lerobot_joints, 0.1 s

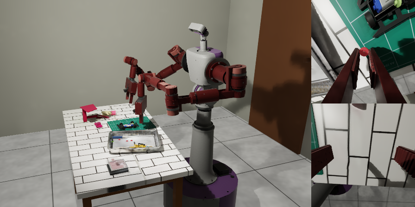R joints 141 -51 -103 -109 54 129 29, 416 -397 98, 17 0 -98, 0 -100 0, 91. L joints 0 101 3 -75 -85 87 -56, 426 -51 63, 1 1 -100, -50 -86 -1, 12. Camera 956 1676 847, -32 -88 -34, -94 34 0
{"right_j1.pos": 141.3, "right_j2.pos": -51.0, "right_j3.pos": -103.2, "right_j4.pos": -108.8, "right_j5.pos": 54.4, "right_j6.pos": 128.8, "right_j7.pos": 28.6, "right_grip.pos": 99, "left_j1.pos": -0.4, "left_j2.pos": 100.7, "left_j3.pos": 3.0, "left_j4.pos": -75.1, "left_j5.pos": -85.0, "left_j6.pos": 87.3, "left_j7.pos": -56.0, "left_grip.pos": 13}

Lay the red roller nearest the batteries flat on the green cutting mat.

{"right_j1.pos": 141.3, "right_j2.pos": -51.0, "right_j3.pos": -103.2, "right_j4.pos": -108.8, "right_j5.pos": 54.4, "right_j6.pos": 128.8, "right_j7.pos": 28.6, "right_grip.pos": 100, "left_j1.pos": 0.7, "left_j2.pos": 100.6, "left_j3.pos": 3.7, "left_j4.pos": -75.1, "left_j5.pos": -84.1, "left_j6.pos": 86.5, "left_j7.pos": -56.0, "left_grip.pos": 8}
